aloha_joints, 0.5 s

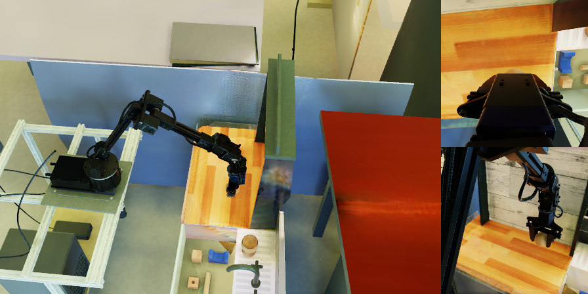R joints 3 32 2 2 56 4, 380 19 174, -1 0 -100, -6 -100 0, 40. Camera 432 -733 1310, -7 62 -78, 99 12 0
[0.045, 0.553, 0.028, 0.035, 0.980, 0.078, 0.71]

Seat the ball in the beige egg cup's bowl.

[-0.295, 0.392, 0.075, 0.039, 1.071, -0.093, 0.51]
